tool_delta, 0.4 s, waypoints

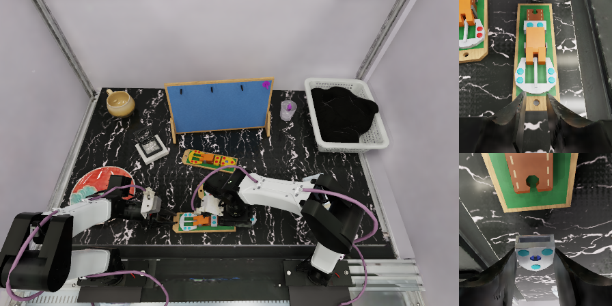R 73 848 284, 2 100 0, 6 0 100, 38. L -167 839 282, 95 32 2, 2 -1 -100, 22. Camera 889, 2 84 54, 100 -2 0

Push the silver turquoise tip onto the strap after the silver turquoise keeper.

R522505514499500492488 L500501500499499500501
